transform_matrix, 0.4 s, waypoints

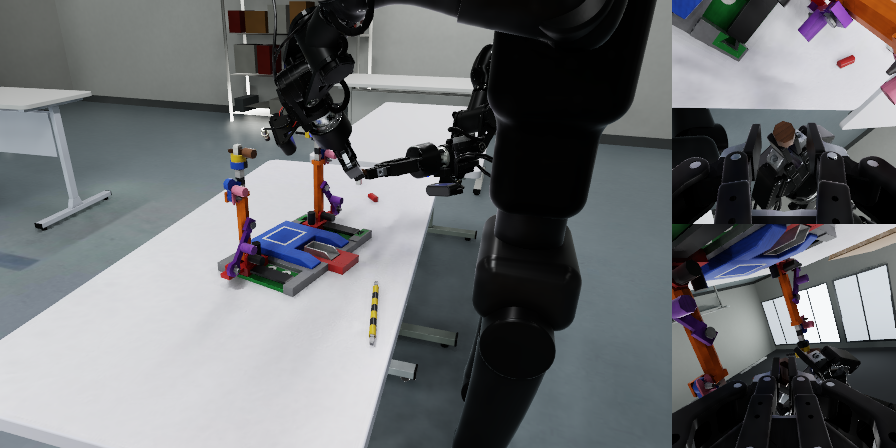R 328 -43 153, 63 77 -7, -72 62 30, 10. L 352 -11 170, -16 -64 -75, 57 -68 46, 38. Camera 28 912 470, 34 -85 -40, -93 -37 0
right matrix: -0.273 -0.723 0.635 0.328 0.136 0.624 0.769 -0.043 -0.952 0.296 -0.072 0.153; gripper: 0.010
left matrix: 0.804 0.574 -0.156 0.352 0.360 -0.678 -0.641 -0.011 -0.473 0.459 -0.752 0.170; gripper: 0.038

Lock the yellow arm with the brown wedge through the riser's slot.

right matrix: -0.273 -0.724 0.634 0.328 0.137 0.623 0.770 -0.043 -0.952 0.297 -0.071 0.153; gripper: 0.000
left matrix: 0.805 0.573 -0.156 0.351 0.358 -0.677 -0.643 -0.017 -0.474 0.461 -0.750 0.166
